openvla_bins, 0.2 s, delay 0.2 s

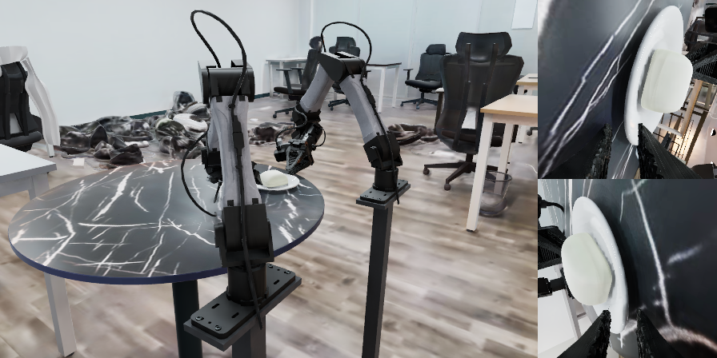R 69 -28 1304, -46 73 -50, 33 66 67, 22. L -33 23 1159, 52 30 80, 30 -94 16, 22. Camera 413, -1 -95 -32

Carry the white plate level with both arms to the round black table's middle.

125 128 124 127 129 129 60 131 126 131 128 128 128 60
